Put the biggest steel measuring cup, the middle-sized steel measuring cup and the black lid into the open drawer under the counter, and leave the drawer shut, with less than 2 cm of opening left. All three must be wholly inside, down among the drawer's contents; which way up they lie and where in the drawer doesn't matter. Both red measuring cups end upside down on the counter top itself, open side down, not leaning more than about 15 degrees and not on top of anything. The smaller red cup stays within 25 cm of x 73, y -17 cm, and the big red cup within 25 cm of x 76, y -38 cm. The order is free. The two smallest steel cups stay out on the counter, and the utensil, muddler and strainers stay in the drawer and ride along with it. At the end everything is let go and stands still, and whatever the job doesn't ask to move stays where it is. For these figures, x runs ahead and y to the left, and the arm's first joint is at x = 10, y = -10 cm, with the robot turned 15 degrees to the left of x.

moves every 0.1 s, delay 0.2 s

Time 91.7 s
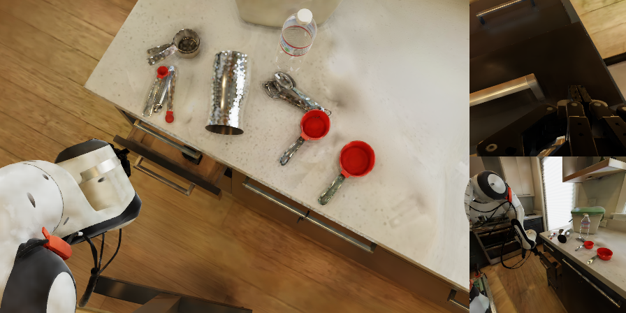C578 R429772308523588542430485570000e428620232

R518514530505501498500e534521513
R515514522504501500500
R514514517
R513513514502499499500
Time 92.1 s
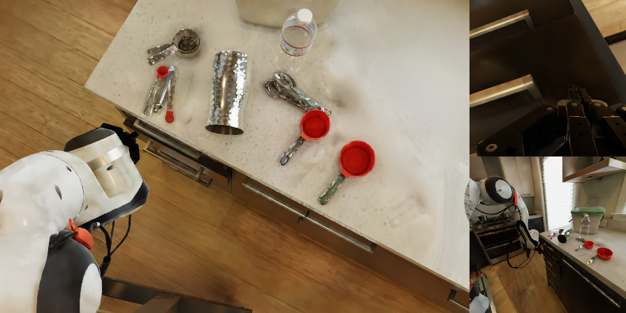C578 R433772319526584548431482570000e433623235

R512513512e527516507
R511513511e530515506
R510513509
R511512508
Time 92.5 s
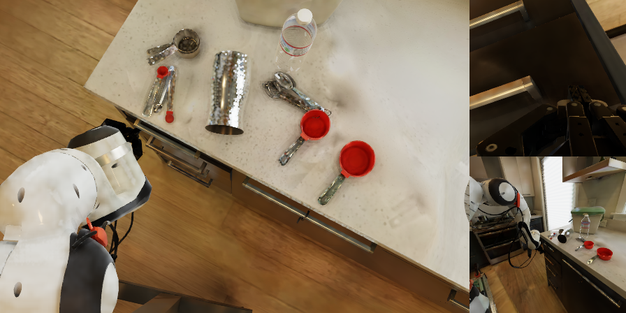C578 R435773322527582550431480570000e438625236

R511512507
R510511507e521513504
R510511506e520513504
R509511505
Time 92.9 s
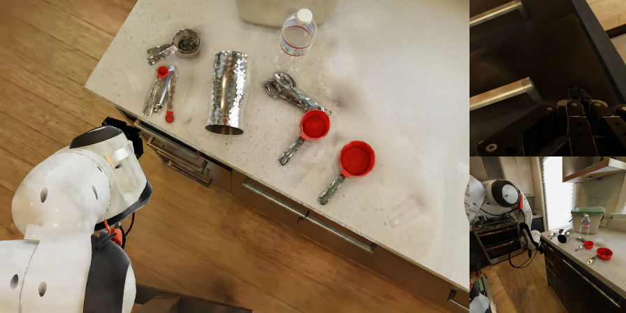C578 R435773323527583550431480570000e442626236

R509511504
R509511504
R508511504
R506508504
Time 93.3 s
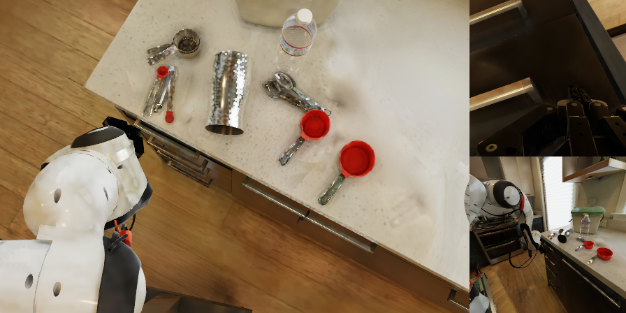C578 R436773323527582550431480569000e445627236

R503505503
R501501503
R500498504
R499497504
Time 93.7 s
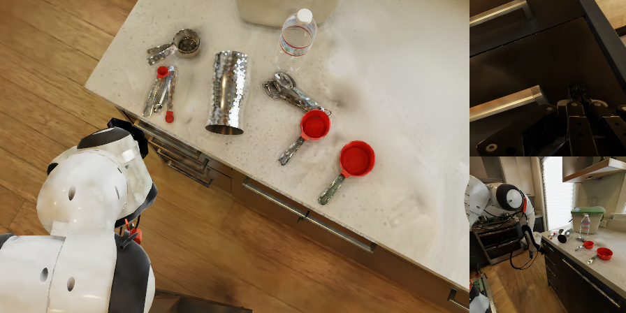C578 R438776323527583549431481569000e447629237

R499496504
R498491498501499500530
R496486492501499500530
R492472477501499499528
